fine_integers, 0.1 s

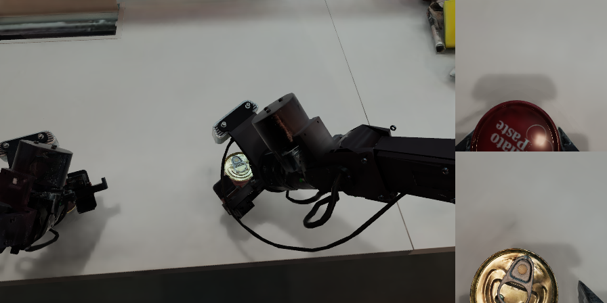R 287 -36 68, 47 41 -79, 67 -75 1, 87. L 276 265 41, 60 19 -78, 28 -96 -1, 52. Camera -42 9 609, 56 -3 -83, -6 -100 0
28665,-3630,6766,-25886,-9929,-9017,8744,27608,26535,4107,-28361,-4047,-10063,5187

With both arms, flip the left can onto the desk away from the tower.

29076,-3188,6230,-25803,-9883,-9093,8780,28185,26468,3524,-28355,-3974,-10226,4005
